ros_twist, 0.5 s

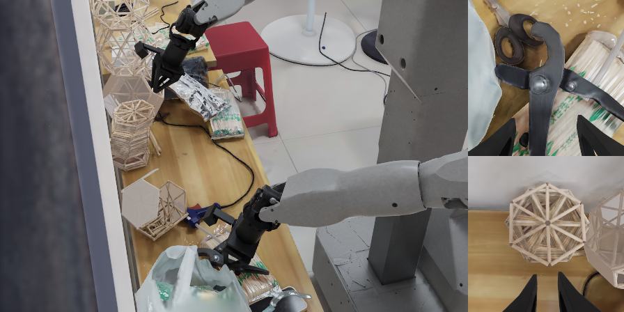R 693 -254 219, 52 -1 -85, 0 -100 1, 18. L 619 262 67, 35 -23 -91, -54 -84 1, 54. Base. Head 0 57. Camera 888 1266 1215, -20 -75 -63, -96 26 0

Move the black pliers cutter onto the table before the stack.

right_twist: {linear: {x: 0.000, y: 0.000, z: 0.000}, angular: {x: 0.00, y: 0.00, z: 0.00}}
right_gripper: {position: 0.020}
left_twist: {linear: {x: -0.007, y: -0.010, z: -0.037}, angular: {x: -0.01, y: 0.02, z: -0.01}}
left_gripper: {position: 0.055}
cmd_vel: {linear: {x: 0.000, y: 0.000}, angular: {z: 0.000}}
head: {pan: 0.00, tilt: 0.00}
